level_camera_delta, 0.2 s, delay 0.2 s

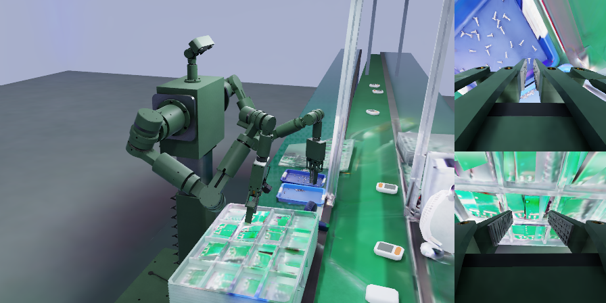R 83 715 1302, -15 99 4, -28 0 -96, 64. L 435 862 1933, 0 100 0, 59 0 -81, 12. Base. Head 0 51. Camera 901, 0 34 94, 100 0 0

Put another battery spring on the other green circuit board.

R500500500500500500499 L506515506500500500502 B500500500
